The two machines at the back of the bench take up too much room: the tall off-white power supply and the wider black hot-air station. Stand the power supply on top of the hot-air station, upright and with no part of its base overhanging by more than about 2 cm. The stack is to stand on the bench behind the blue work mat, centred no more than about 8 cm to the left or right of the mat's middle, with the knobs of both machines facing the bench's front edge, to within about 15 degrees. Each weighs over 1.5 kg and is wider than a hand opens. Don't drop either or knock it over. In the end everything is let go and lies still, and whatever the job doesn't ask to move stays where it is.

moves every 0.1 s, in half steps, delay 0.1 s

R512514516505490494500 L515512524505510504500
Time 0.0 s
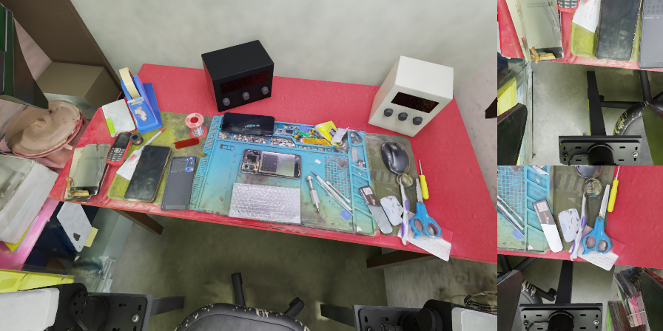C561 R592561306503586551600499496087 L415562313502588548600500496087

R525526531510480490500 L531524546512520506500
R530530538513476488500 L536528556514522509500
R535520544522470486500 L541524567521528512500
R533512552528464484500 L540516575528530514500
R528506549528464484500 L533514572528526514500
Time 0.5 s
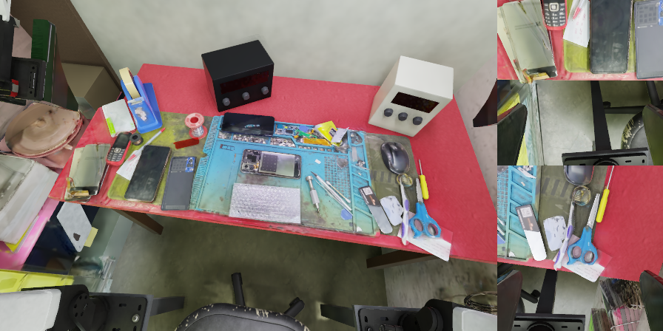C561 R597569310502586551600494505087 L421569320507587550599502484087

R529506553530464483500 L535512576529528513500
R531508556531462482500 L537512582531528515500
R531506552530464483500 L535512576529528513500
R532506554530462483500 L539516580528530514500
R532504558531460482500 L540522585528530514500
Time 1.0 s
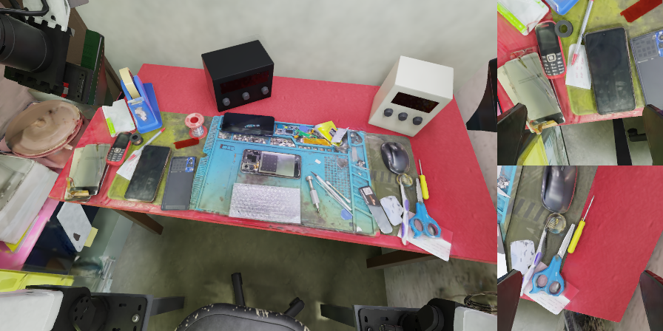C561 R603577318499581559596486522087 L429575331511580558594511467087

R527506554530462483500 L539522583525528514500
R530512558527462483500 L543524583525530514500
R530518562527460483500 L544522587528530514500
R531520559524464485500 L543518580527530513500
R532528561524462485500 L546522580527530513500
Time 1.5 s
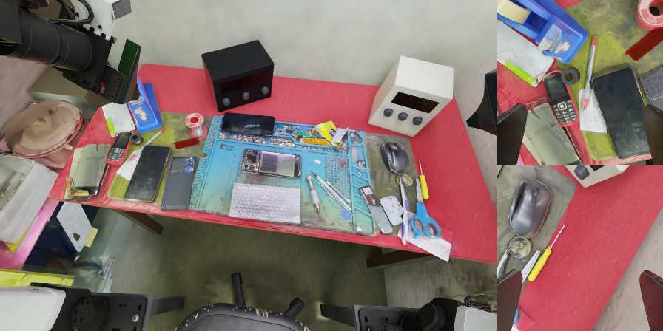C561 R609581325493573568589473537087 L436582344516575564586521453087

R532528561525460484500 L549522583528532512500
R530524558524462485500 L548520579525532511500
R530524558525462484500 L552522581527534510500
R531524559525460484500 L557522582527536510500
R527524554524464485500 L557518575526534508500
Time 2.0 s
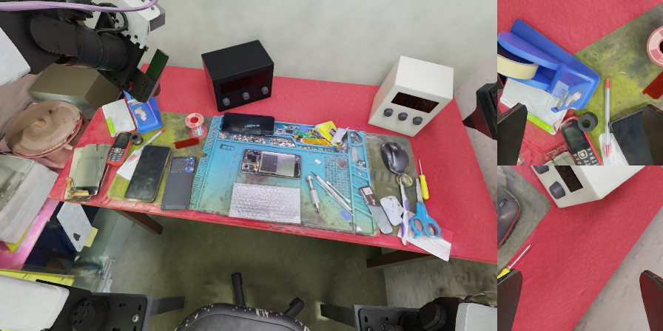C561 R616589334486568572578462550087 L443589356522569569575534443087

R529528556523462483500 L560522575526536508500
R529530556524460482500 L561522577527538510500
R525526551524464485500 L558518572526536508500
R525530554524462485500 L559522574526538508500
R522530558525460484500 L560520575528538507500
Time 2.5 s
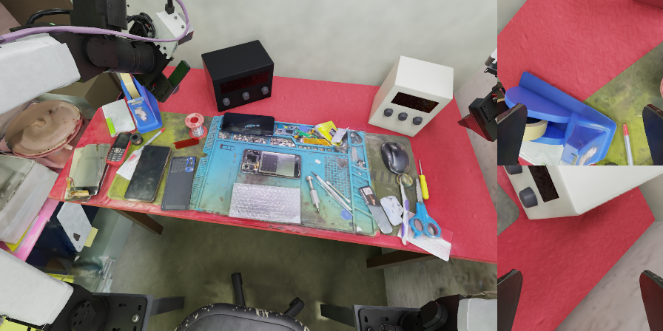C561 R622597342478563575564452560087 L450597368530564570561544434087

R518522551522466486500 L554506567528534504500
R518524559525466487500 L552508568531534505500
R518520566530466483500 L551510569534536505500
R516506560528470487500 L544502560530530503500
R512514558525472487500 L540514555525530504500
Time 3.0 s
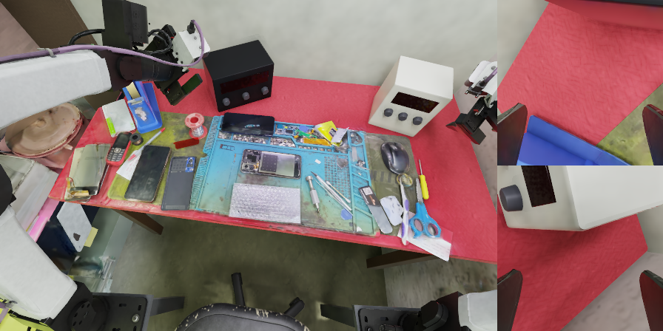C561 R625609350468559574549444566087 L456607377538560570547553429087

R509510556523474488500 L537512550524528502500
R507512557523474488500 L534512550526528501500
R505506544520480493500 L527502540523522501500
R500504540518482494500 L524496537520520500500
R497498537518482494500 L522494533520518500500
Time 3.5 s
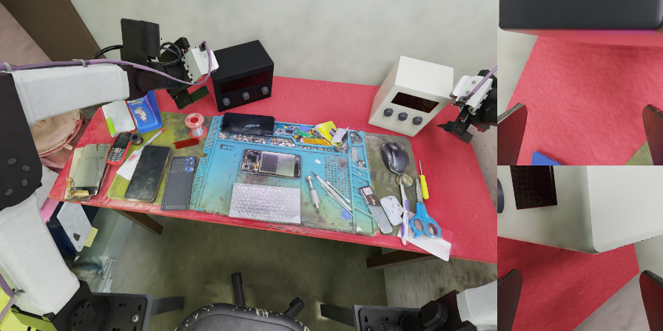C561 R627617357464557574539437567087 L460615382545557569536559428087

R497498540518482494500 L521500532517516500500
R499502536515484497500 L518504529514514499500
R496500532513486498500 L516500528514514499500
R497498530513486498500 L514496527513512498500
R494496529513486498500 L513494528513512498500
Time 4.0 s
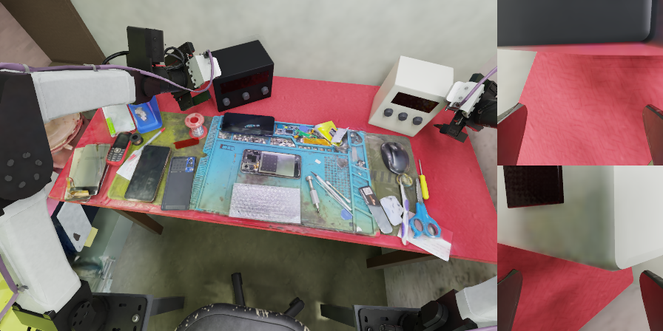C561 R628620360462555574533433567087 L462619384548555568531562428087

R494498529513486498500 L513494528513512498500
R493498528512488499500 L510492527513510498500
R492494523510488500500 L509488526513508498500
R491488521510490500500 L505484524512506496500
R490486520510490503500 L505482521510506497500
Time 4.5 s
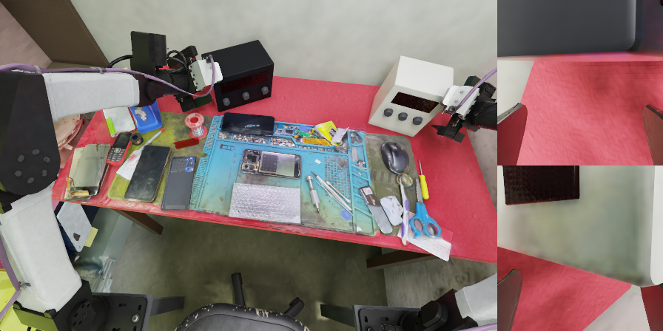C561 R629622361461554574530431566087 L463621385550554567528564428087

R489486518510492503500 L505484521509506496500
R489488518510492503500 L504484519509506496500
R491490514507492502500 L504484519509504496500
R493494510504494502500 L502486516508504497500
R494498505 L503490510506502498500
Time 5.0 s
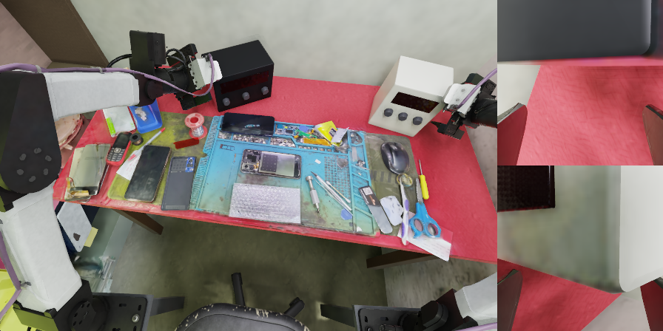C561 R628620364459551575529429564087 L463620387551552568527565429087

R494502499 L504494505
R496504498
R499504496
R500504497
R500504497 L500504500
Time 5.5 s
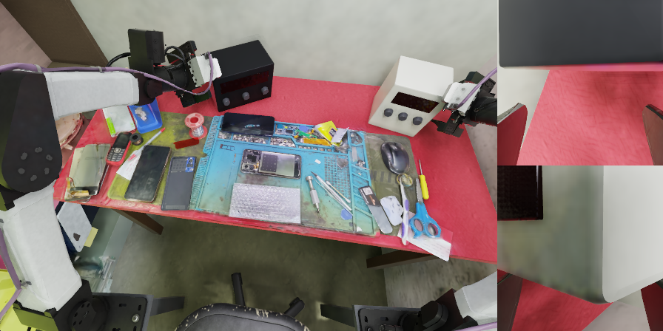C561 R627620364457550575528428564087 L463618388552550569527567431087

R500504497
R500504497
R500504497
R500504497
R500504497
R493504498 L509500499
R488504497 L516500498
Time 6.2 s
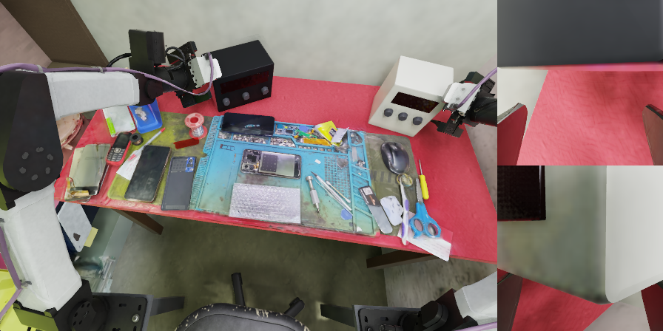C561 R627620364457550575528428564087 L463619388552550569527567431087

R477506499 L523502498498502501500
R470506500 L526502501
R460504507499498498500 L533504501498502501500
R458498513500496497500 L537510500497504502500
R449490522503494498500 L539514506498508504500
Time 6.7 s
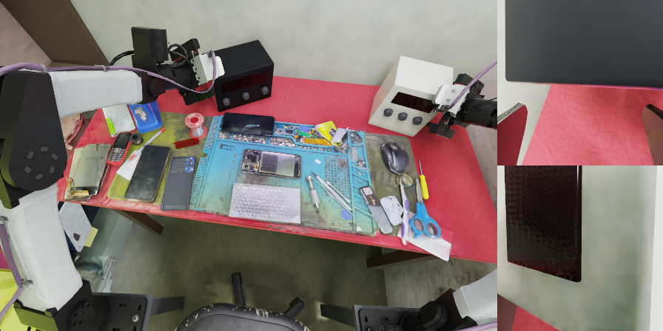C561 R623622365455551573527430566087 L466617390554549569527568432087

R431488531503488498500 L538514512500512503500
R417490536503484498500 L542516517501518504500
R408490537502482499500 L549518516501524504500
R408490537503480500500 L562514517502532503500
R412494535503482500500 L571512512501538502500
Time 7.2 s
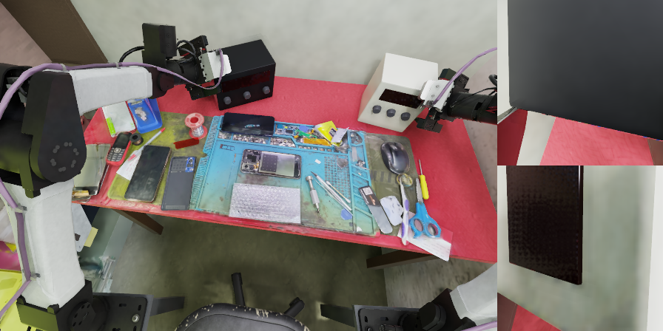C561 R614621369453552571523429567087 L470618396556548568521571433087

R415496530501482502500 L578508508503540500500
R417496526501484502500 L583508501502542499500
R414496525502486503500 L585510495502540499500
R411496523502488503500 L589510489502540499500
R408494523502490503500 L594510486502540499500
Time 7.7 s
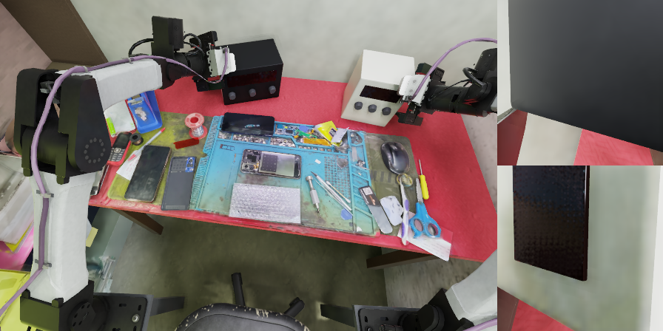C561 R602621374447552567517430569087 L476619404564545562510575435087

R409496522504492502500 L599510482500540497500
R411496521504494502500 L605512478500538497500
R414496518 L607512474500538497500
R435498510 L598512465498532497500
R441500508 L595514460495530496500
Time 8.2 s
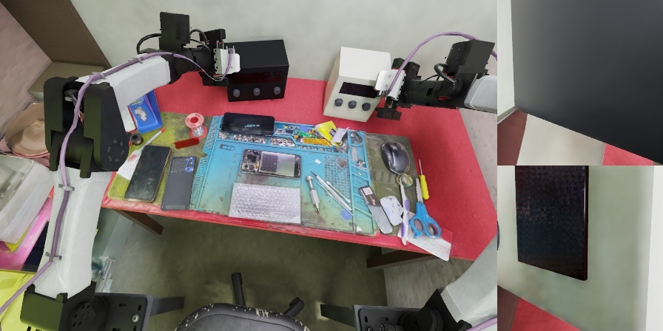C561 R588621378445552565515430569087 L482618409570543557502579439087

R446498507 L588514458495528496500
R450498507 L585516460494526495500
R449496508 L584516459495524496500
R449496505 L583518457494522495500
R454496504 L583518457495522496500
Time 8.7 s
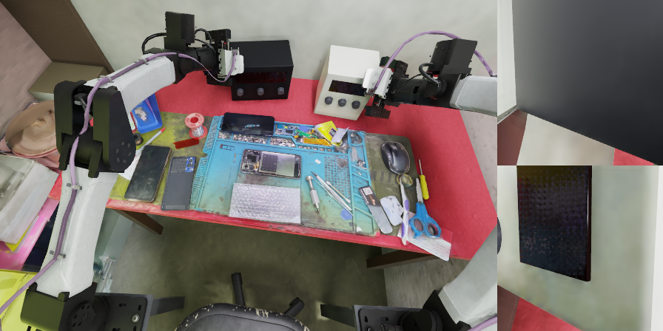C561 R582621379445552565516430570087 L486618409572542556499581441087

R458496503 L584518459495522496500
R460496502 L582518460495522496500
R460496502 L581518458495522496500
R460496502 L578518458494520495500
R464496502 L575520457494520495500
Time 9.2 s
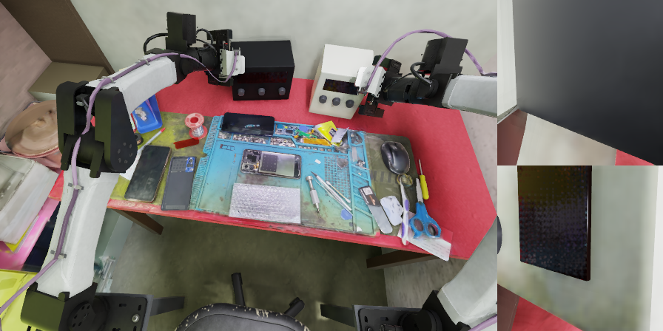C561 R578621380445552565516430570087 L487618409572541555498581442087

R468498501 L575520457494520495500
R472496498 L569520459492520496500
R474498499 L557520463492516496500
R474498499 L533522474490512497500
R474498499 L505524486490504500500
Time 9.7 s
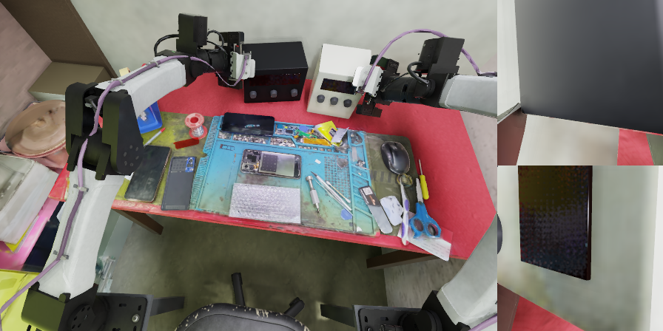C561 R577621380445552565516430570087 L497617405578539549495582443087

R476496498 L480524500491496501500
R480494497 L466526508492492503500
R482494496 L466526508491492504500
R481496494 L466524508491490504500
R481496494 L469524508491490504500
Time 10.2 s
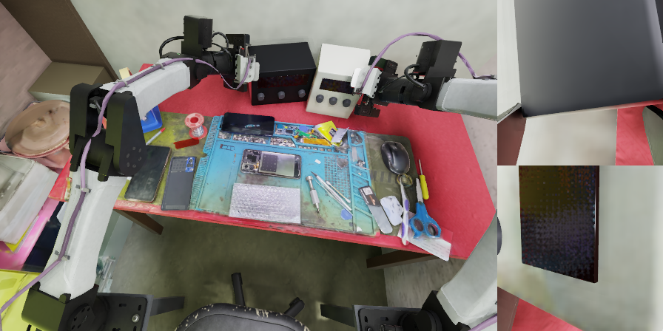C561 R577621381446551567517429568087 L501617403581537546494582444087

R484496495 L469522508491490504500
R484496495 L475520506492492503500
R482496493 L478520504492492503500
R482496493 L478520504492492503500
R484496495 L478520504492492503500
R484496495 L480520503492492503500
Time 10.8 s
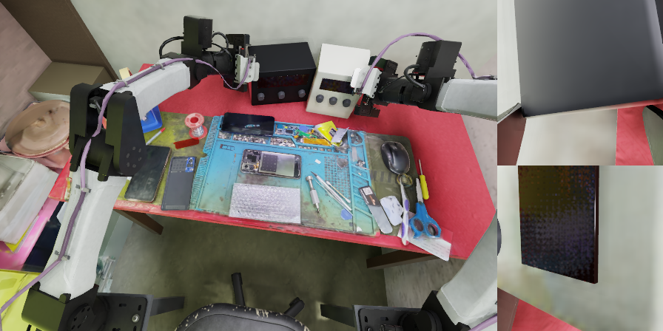C561 R577621381446551567517428568087 L501617403581537546494582444087

R482496493 L480520503492492503500
R482496493 L481520501491494504500
R482496493 L481518501491494504500
R482496493 L481518501491494504500
R482496493 L481518501491494504500
R482496493 L483518500491494504500
R482496493 L483518500491494504500
R484496495 L484518502491494504500
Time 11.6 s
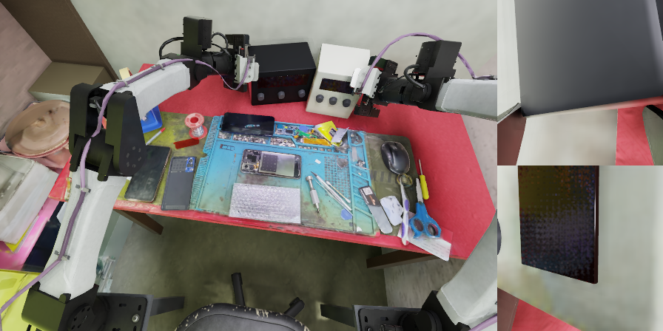C561 R577621381446551567517428568087 L500617403581537546494583444087

R484496495 L486516501494494505500
R485496493 L490516500495496504500
R488496494 L494516499496496505500
R490496493 L496514498
R490496493 L496514498
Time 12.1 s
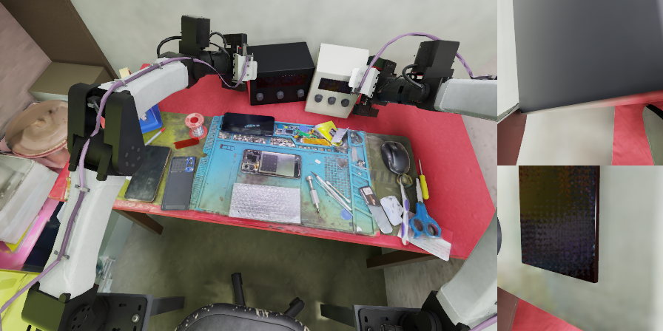C561 R576621381446551567517428568087 L499618404580538546495581442087

R490496493 L496514498
R490496493 L496514498
R491496494 L497514500
R491496494 L499514498
R492496496 L499514498
R492496496 L499514498
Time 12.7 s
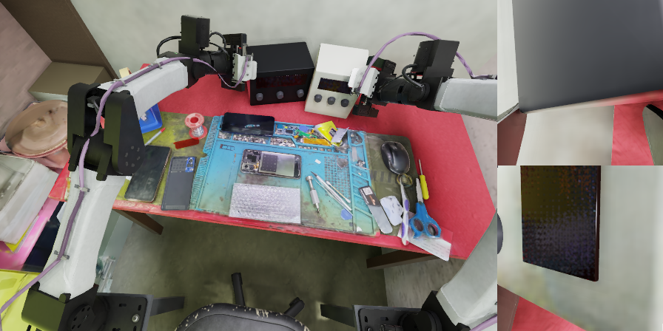C561 R576621381446551567516429568087 L498618404580538546495581442087

R492496496 L500512497
R493496498 L518478507515504497500
R493496498 L534426520531508492500
R494496499 L534426520531508492500
R500500500500500500500 L500500500500500500500
